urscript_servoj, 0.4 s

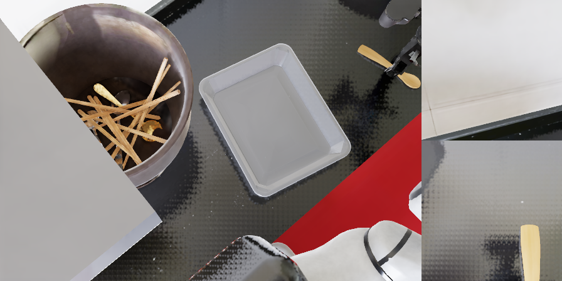R joints -1 70 -81 -55 -109 -78 127, 202 -575 14, 12 3 -99, 24 -97 0, 29. L joints -12 -114 43 114 130 91 -152, 432 321 202, 79 -22 -57, -27 -96 -1, 66. Camera 102 14 944, 23 -19 -96, -64 -77 0
servoj([-0.0155, 1.2142, -1.4092, -0.9588, -1.8949, -1.3578, 2.2222]) # right
rq_move(142) # right
servoj([-0.2175, -1.9944, 0.7582, 1.9977, 2.2679, 1.5848, -2.6595]) # left
rq_move(0) # left

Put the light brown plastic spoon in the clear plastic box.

servoj([-0.0142, 1.2193, -1.4125, -0.9536, -1.8971, -1.3515, 2.2194]) # right
rq_move(255) # right
